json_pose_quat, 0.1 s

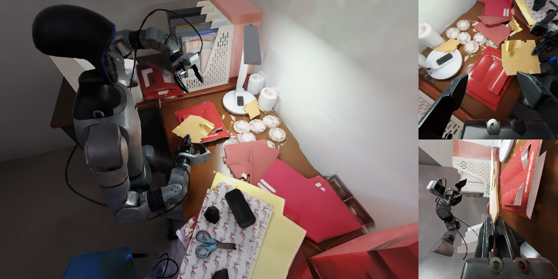R 200 -6 106, 38 92 -8, 1 -9 -100, 2. L 276 161 202, 39 -59 -71, -83 -56 2, 82. Camera 150 -427 647, 18 57 -80, 95 -30 0
{"right": {"position": [0.200, -0.006, 0.106], "rotation": [0.663, -0.723, 0.126, -0.147], "gripper": 0.002}, "left": {"position": [0.276, 0.161, 0.202], "rotation": [0.186, 0.818, -0.430, 0.335], "gripper": 0.082}}

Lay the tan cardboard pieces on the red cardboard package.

{"right": {"position": [0.209, 0.010, 0.110], "rotation": [0.669, -0.722, 0.112, -0.136], "gripper": 0.000}, "left": {"position": [0.279, 0.180, 0.203], "rotation": [0.176, 0.823, -0.420, 0.340]}}
